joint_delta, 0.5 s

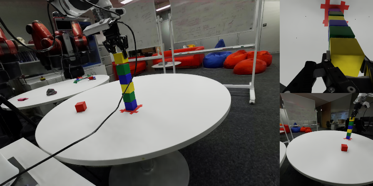R joints 0 -5 -11 -128 3 137 -17, 562 -100 283, 23 1 -97, -7 100 0, 50. Camera 40 -568 319, 76 57 -32, 54 -82 -17

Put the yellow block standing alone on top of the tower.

R500504499492502511498537
